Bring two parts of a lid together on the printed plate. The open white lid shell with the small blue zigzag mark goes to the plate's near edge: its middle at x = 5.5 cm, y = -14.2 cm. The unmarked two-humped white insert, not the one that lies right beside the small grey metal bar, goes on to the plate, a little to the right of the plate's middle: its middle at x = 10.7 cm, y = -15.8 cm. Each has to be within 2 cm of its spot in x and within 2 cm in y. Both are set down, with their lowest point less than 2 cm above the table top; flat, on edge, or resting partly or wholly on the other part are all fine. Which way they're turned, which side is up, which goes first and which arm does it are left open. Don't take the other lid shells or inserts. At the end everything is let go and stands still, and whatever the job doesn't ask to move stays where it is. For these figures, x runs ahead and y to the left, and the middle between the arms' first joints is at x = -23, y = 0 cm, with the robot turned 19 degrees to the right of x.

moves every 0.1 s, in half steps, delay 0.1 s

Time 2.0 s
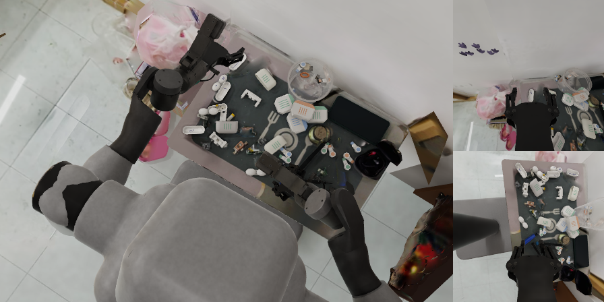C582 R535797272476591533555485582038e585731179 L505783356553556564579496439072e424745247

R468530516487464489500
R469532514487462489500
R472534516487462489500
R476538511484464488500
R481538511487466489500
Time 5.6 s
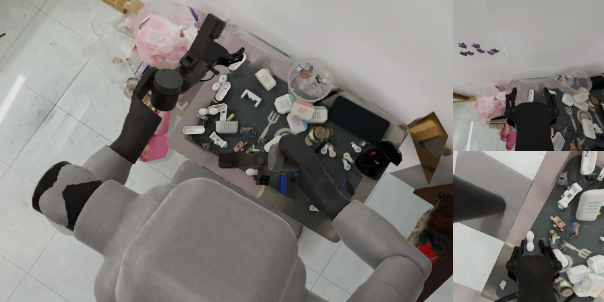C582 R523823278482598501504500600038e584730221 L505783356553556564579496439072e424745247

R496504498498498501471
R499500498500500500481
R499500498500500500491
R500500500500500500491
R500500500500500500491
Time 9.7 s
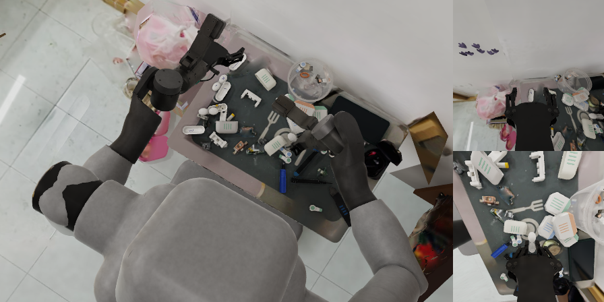C582 R550817297486598512567500574019e583733217 L505783356553556564579496439072e424745247

R498512501
R498508501
R501508502
R499510503
R500512500
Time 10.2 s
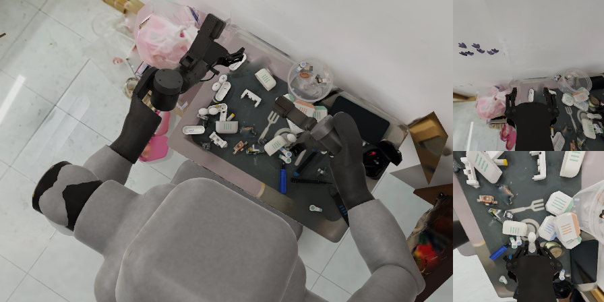C582 R550819297486598512567500574019e582733217 L505783356553556564579496439072e424745247

R500508500
R500508500
R499510503
R498512501
R498510501
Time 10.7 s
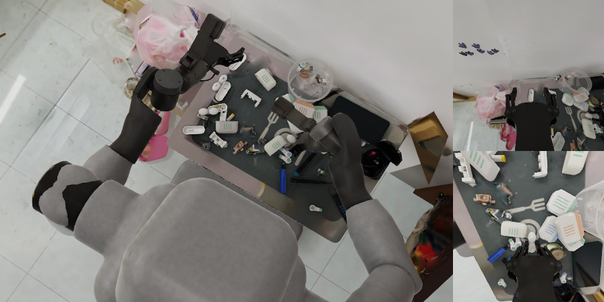C582 R550822297486598512567500574019e581734217 L505783356553556564579496439072e424745247

R498510501
R499506503
hold
hold
hold
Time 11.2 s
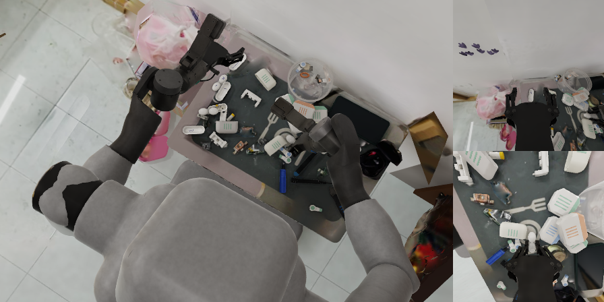C582 R550823297486598512567500574019e580734217 L505783356553556564579496439072e423745247

R501498502502498499514 L489502476499510505466
R501498502502498499510 L478504453496520509466
R500500500500500500507 L467508438495526512477
L463510436496528514494
L472510451497520511500
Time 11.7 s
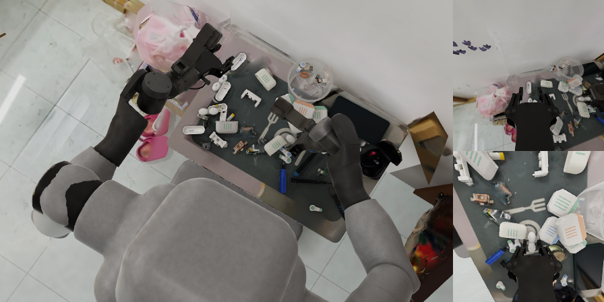C582 R550823298486598513567500575028e581734217 L501783347558560555570499428039e414741247

R502478496 L472514451495520512500
R504456495501504502500 L471518441495526512500
R505458501 L471514454496522509500
R515452494506508503500 L476516458496518509500
R525442483510514506500 L477518456497520511500
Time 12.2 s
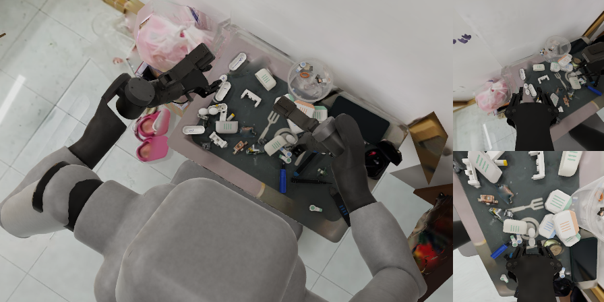C582 R550816296485598514568500573028e583733214 L494787334562567541554501416039e400733247

R529438479510518506500 L475522452497522511500
R532446472511518507500 L475524452496522509500
R539452468511518507500 L475528452495524512500
R547458461508518507500 L475530452495524512500
R547462461508518507500 L477534456497522511500
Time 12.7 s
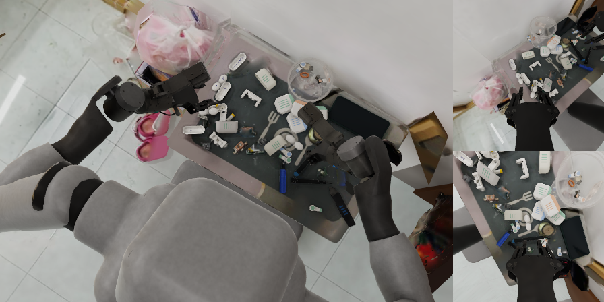C582 R559803290483595524579498562028e589731198 L488792323562574527537503407039e392726250

R553466460510518506500e493494416 L477538456495522512500
R552470458510518506500e489492416 L477538456494522510500
R553476456509520508500 L480542461496522509500
R556478454510518506500 L479548464495522512500
R554482457507516505500 L482544469495522512500
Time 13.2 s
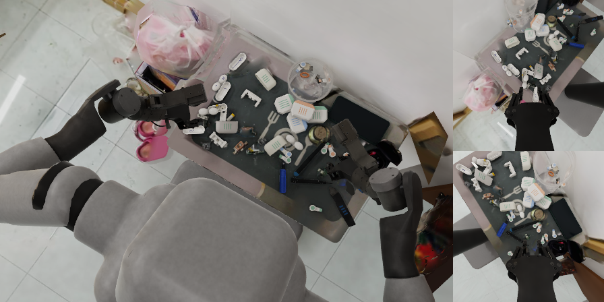C582 R572796280482592535587498549028e589728179 L483802312559580512517502402039e387721255

R534490471505512504500 L490526483499514505500
R531494478503508501500 L494526490499508503500
R526494478503504501500 L495530491499506503500
R529494479503504501500 L495530491498506504500
R524494482 L499524494
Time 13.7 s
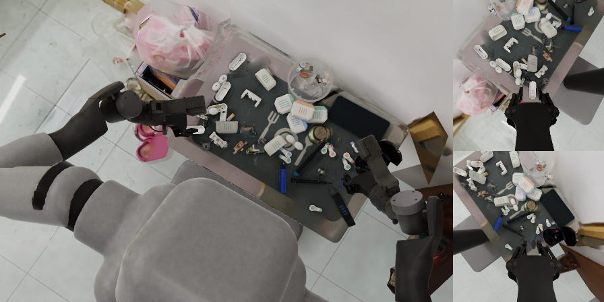C582 R580793273483590540591499542028e587724168 L481810308556583505507501400039e387721259

R519496485501504502500 L500520496
R515496489 L500516496500502500500
R511498491 L498512497
R511498491502502499500 L499512498498504501500
R510498490 L500512496
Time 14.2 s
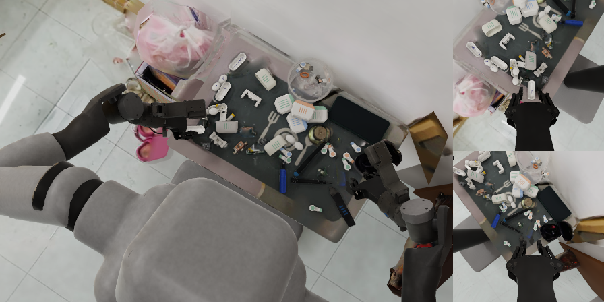C582 R584792270483589542592499540028e587722165 L480814307555583503505500400039e389722259

R510498490 L499512498
R510496494 L501510497501502502500
R505498497 L500506500
hold
hold
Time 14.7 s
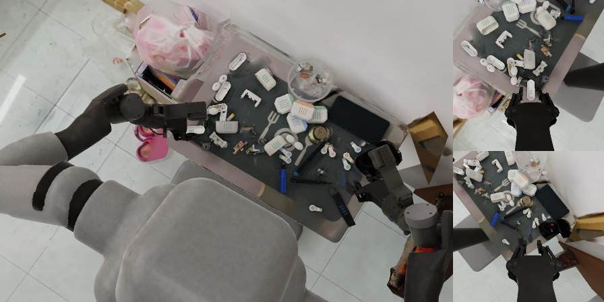C582 R586792269483589542592499539028e587721163 L480816307554584502503500400039e389723260

hold
L501506497
L502512496
L502510496
L502510496
L502512496
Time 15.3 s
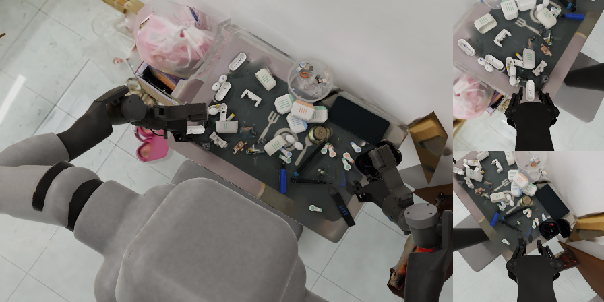C582 R586792269483589542592499539028e587721163 L480818306554584502503500400039e390723260

L504510495
L502510499
L503512501
L500508500
L502508499
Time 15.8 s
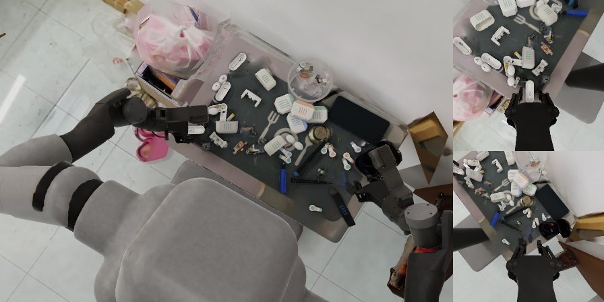C582 R586792269483589542592499539028e587721163 L481820306554584502503500400039e391725260

L500512500
L500510500
L501504502500500500472
L503500501499500498472
L502500499499500498481
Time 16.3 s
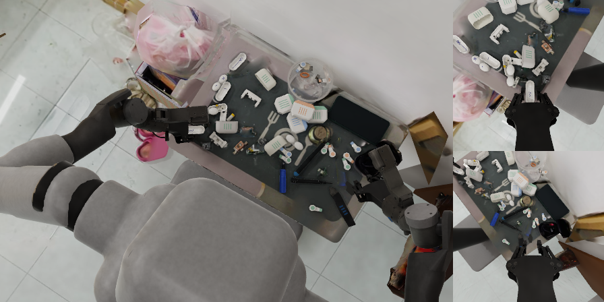C582 R586792269483589542592499539028e587721163 L481822306554584502503500400026e392725260

L500500500500500500490
L500500500500500500490
L500500500500500500490
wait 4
L510474497500498500490
L519448493
L554434485502492499490
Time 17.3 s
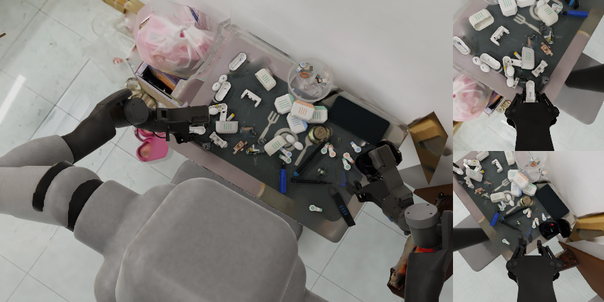C582 R586792269483589542592499539028e587721163 L482819305554584502504499400022e392726259

L582436478502488499490
L593450469500490496490
L583466475501492497490
L575478478499492498490
L554482485
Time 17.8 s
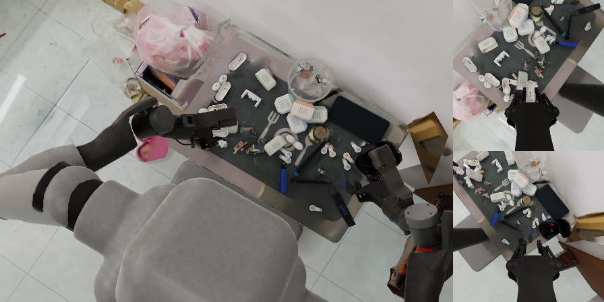C582 R586792269483589542592499539028e587721163 L499808300553584507513500401022e397731256

L554488485501496497490
L563492485502492499490
L577490474499492498490
L553492483
L553496483499496498490
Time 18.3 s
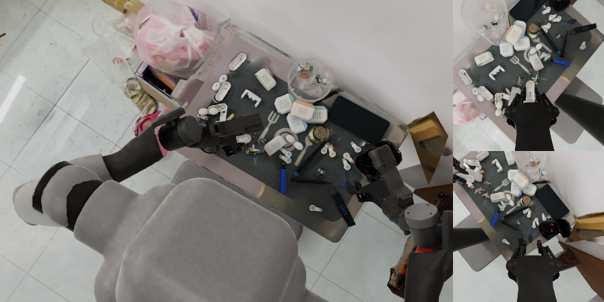C582 R586792269483589542592499539028e587721163 L514806296553584510519500402022e408739253

L560502484500492500490
L576500475499492498490
L553500483
L551504484500494500490
L558512485501492502490
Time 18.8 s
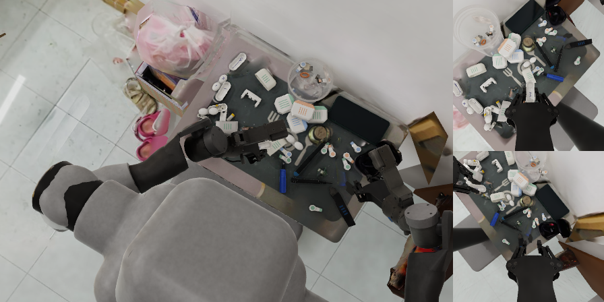C582 R586792269483589542592499539028e587721163 L527806292553584514525500403022e420744249

L570512473499494498490
L550510483499496498490
L537516488500496500490
L530520492
L528520488
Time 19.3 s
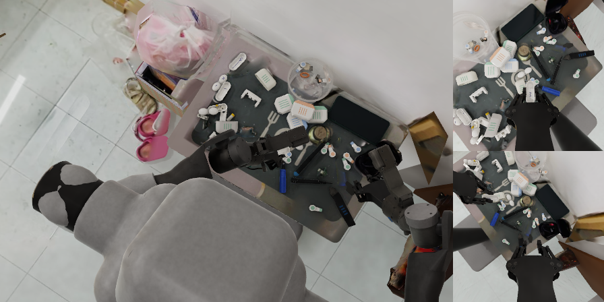C582 R586792269483589542592499539028e587721163 L539810289552584517530500405022e432747245

L522518494500498500490
L519514496
L514510496
L512510497
L512510497
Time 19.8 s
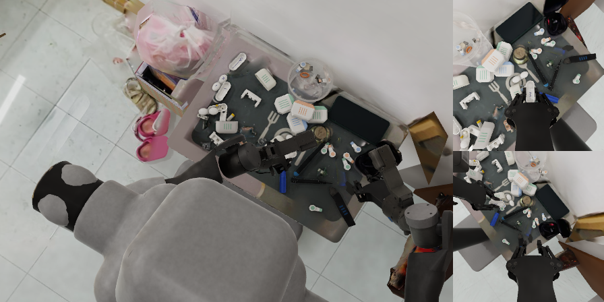C582 R586792269483589542592499539028e587721163 L544813287551584517531500405022e437747244

L511510496500498500490e505502516
L512508497e503502517
L506506499
L503502501
hold
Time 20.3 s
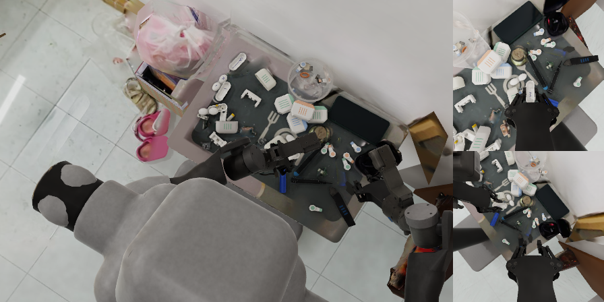C582 R586792269483589542592499539028e587721163 L546815287551584518532500405022e438748246

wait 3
L503504501
L501510502
L501512502
L501512502
L501510502e496500516
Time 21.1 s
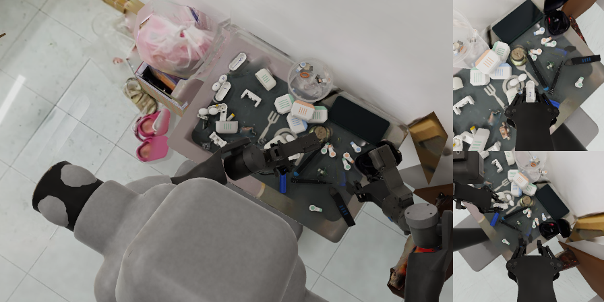C582 R586792269483589542592499539028e587721163 L546817287551584517532500405022e439748247

L501508502e495500519
L498504504
hold
hold
hold
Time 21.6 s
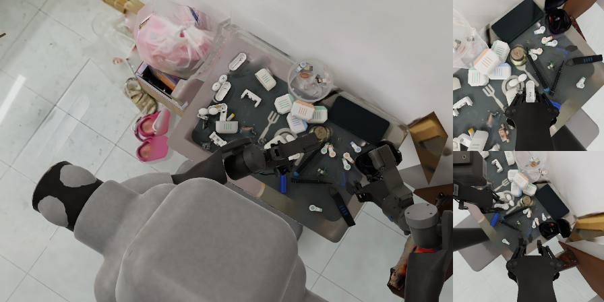C582 R586792269483589542592499539028e587721163 L547818287551584517532500405022e438748249

hold
L500498500500500500514
L500498500500500500509
L500498500500500500506
hold
L500482500
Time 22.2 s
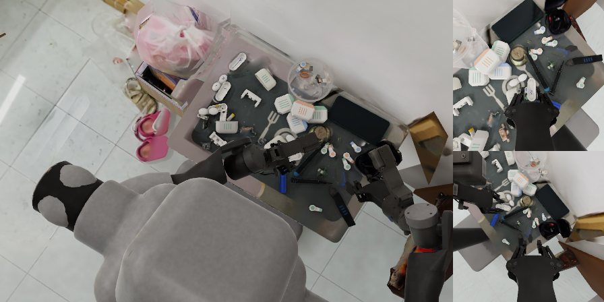C582 R586792269483589542592499539028e587721163 L547818287551584517532500405031e438748249

L500464500
L488434500499500498511
L475416501499500498511e467496510
L452408505501500497508e446492510
L432408507
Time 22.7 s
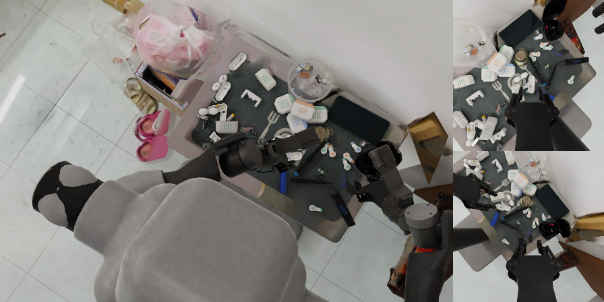C582 R586792269483589542592499539028e587721163 L543805287551584517532500405040e434747250

L454446504
L484482505
hold
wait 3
L520506498499502503493
L542514497499504505493
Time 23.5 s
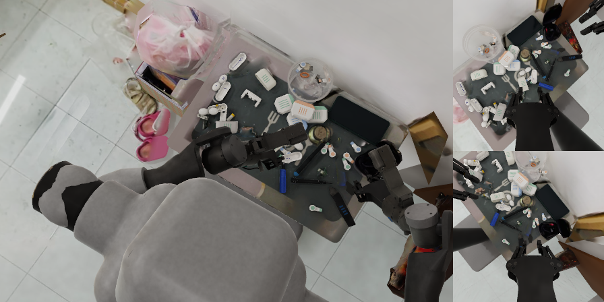C582 R586792269483589542592499539028e587721163 L536796288551584517532500405040e427746251

L555532496498506508495
L549546497498506508500
L540546498498506508500
L525526499
L516522500
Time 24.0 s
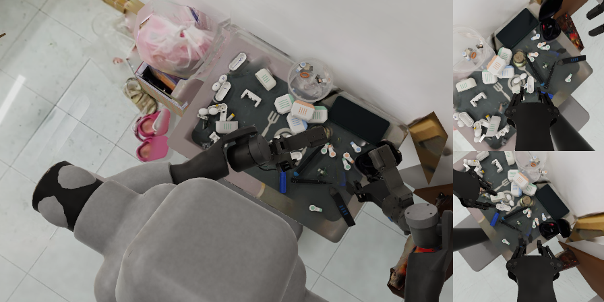C582 R586792269483589542592499539028e587721163 L546804287547587513528500404035e439748255

L513528499501502502500
L511532498
L510524501
L506520499499500503500e507498519
L506516499e506498522
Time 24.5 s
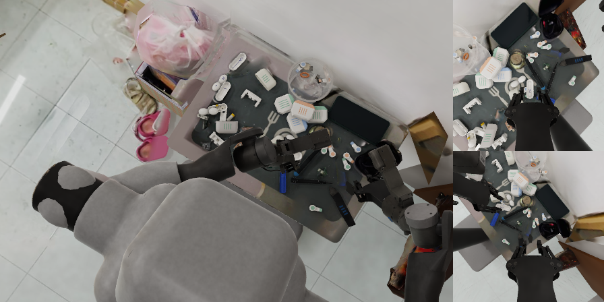C582 R586792269483589542592499539028e587721163 L548811287546588512527499404035e442748256

L505514504
L505514501
L505514501501502502500
L507510500
L504504500
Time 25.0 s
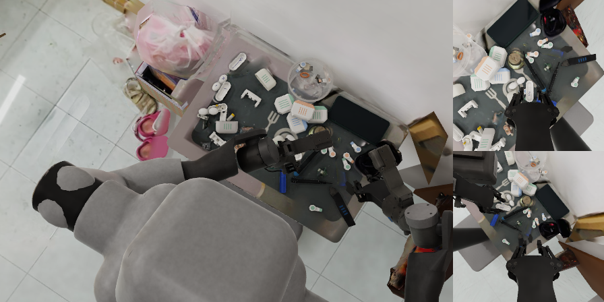C582 R586792269483589542592499539028e587721163 L549814287545589512527500404035e443748259

hold
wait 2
L504506500
L507512500499502498500
L504512500
L501512502
